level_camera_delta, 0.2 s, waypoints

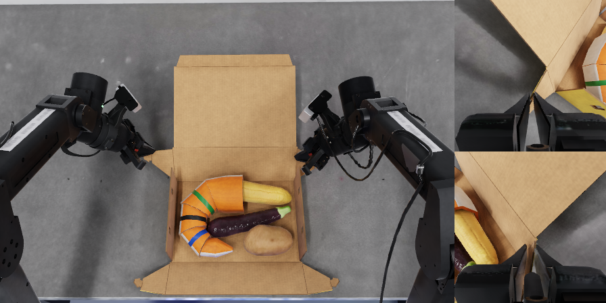R 143 795 398, -53 84 13, 59 27 76, 8. L -168 784 407, 55 82 14, 55 -23 -80, 5. Camera 848, -1 89 46, 100 1 0

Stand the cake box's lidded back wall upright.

R489499491536496501492 L511506484532501499495
